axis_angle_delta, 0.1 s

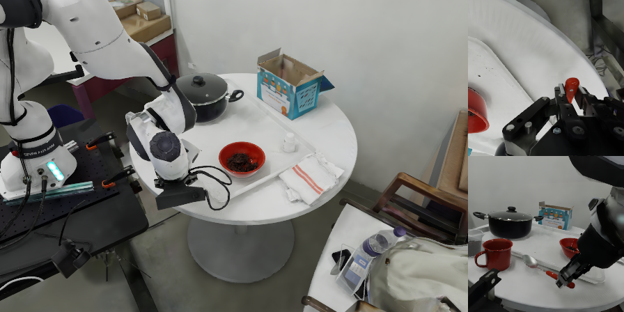R 321 -226 49, 16 40 -90, -95 32 -3, 17. Camera 105 -928 855, 38 62 -69, 85 -52 0

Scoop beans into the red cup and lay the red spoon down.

position: -0.1 1.6 -2.1; rotation: 0.98 0.02 0.21 4.9; gripper: 0.0
